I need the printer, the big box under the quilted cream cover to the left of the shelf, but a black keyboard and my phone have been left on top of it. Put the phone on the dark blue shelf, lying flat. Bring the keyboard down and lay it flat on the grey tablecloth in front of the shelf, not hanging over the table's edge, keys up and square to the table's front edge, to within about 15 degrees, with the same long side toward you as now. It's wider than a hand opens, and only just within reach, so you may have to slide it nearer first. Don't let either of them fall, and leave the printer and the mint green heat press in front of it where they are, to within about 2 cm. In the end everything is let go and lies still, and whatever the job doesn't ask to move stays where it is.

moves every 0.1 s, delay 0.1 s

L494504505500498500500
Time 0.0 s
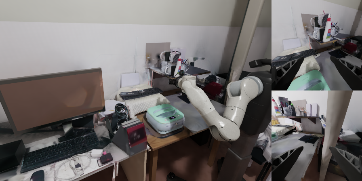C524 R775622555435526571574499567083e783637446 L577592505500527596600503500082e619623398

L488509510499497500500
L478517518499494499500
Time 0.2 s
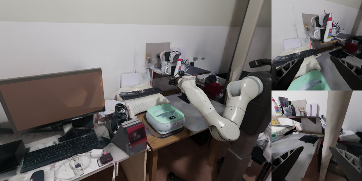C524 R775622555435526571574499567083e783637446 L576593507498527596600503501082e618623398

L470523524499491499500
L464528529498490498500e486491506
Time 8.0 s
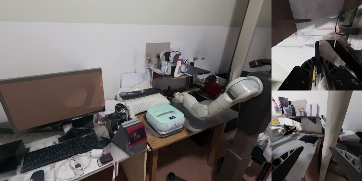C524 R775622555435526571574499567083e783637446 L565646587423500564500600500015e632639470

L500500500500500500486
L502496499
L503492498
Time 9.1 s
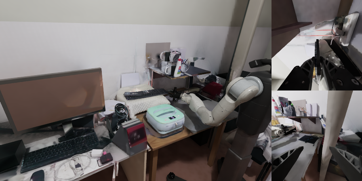C524 R775622555435526571574499567083e783637446 L578645576422501563500600499015e638646458

L522495483501499500490
L523496483e525509486
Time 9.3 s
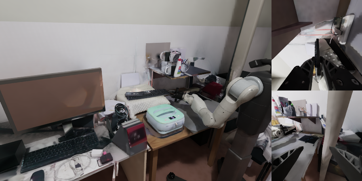C524 R775622555435526571574499567083e783637446 L582645572421501562500600499015e640648454

L522496483501499501490e531509486
L520496482
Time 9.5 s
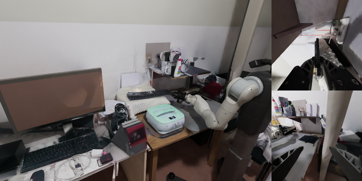C524 R775622555435526571574499567083e783637446 L587645569421501562500600499015e644649451

L518496481501498500490
L521496482e526504485
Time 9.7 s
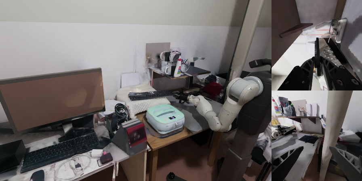C524 R775622555435526571574499567083e783637446 L591645565420501561500600499015e649651448

L523498483501499500490e533504486
L520500482
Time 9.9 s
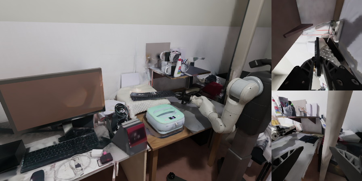C524 R775622555435526571574499567083e783637446 L597645560420501560500600499015e655651444

L515501484
L514502488501499500490e527499491
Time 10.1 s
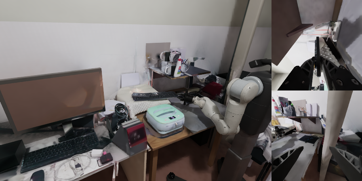C524 R775622555435526571574499567083e783637446 L600646557420501559500600499015e660652441

L508501494e524499497
L501500498
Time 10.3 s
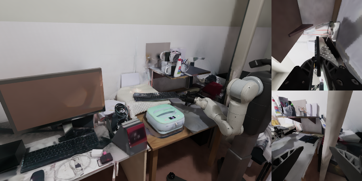C524 R775622555435526571574499567083e783637446 L603646556419500559500600500015e663652440

L498500499
L498499499
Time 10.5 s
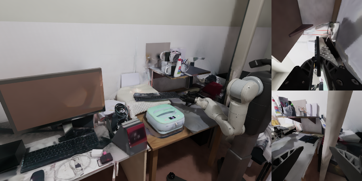C524 R775622555435526571574499567083e783637446 L602646556419500559500600500015e664651440

L498499499
L498499499
L498499499
L498500499
L498500499
L498500499
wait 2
L499500499500500500540
L499500499500500500540
L502500501500500501540
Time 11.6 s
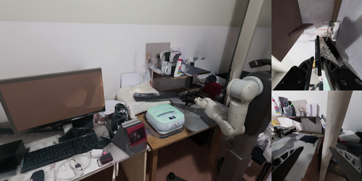C524 R775622555435526571574499567083e783637446 L601646555419500558500600500032e664651440

L503501502500501500540
L503501502500501500526
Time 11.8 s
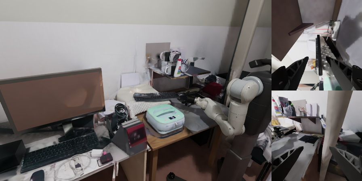C524 R775622555435526571574499567083e783637446 L601646555419500558500600500063e664651440

L502499501500500500512
hold
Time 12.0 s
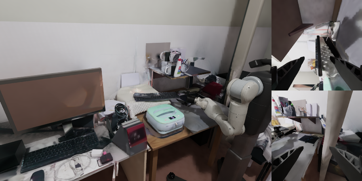C524 R775622555435526571574499567083e783637446 L602646555419500559500600500080e664651440

hold
hold
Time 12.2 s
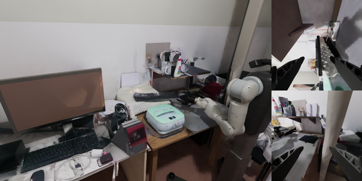C524 R775622555435526571574499567083e783637446 L602646555419500559500600500081e665651440

hold
L507500495
L515500490
L522497486503503498500e527496481
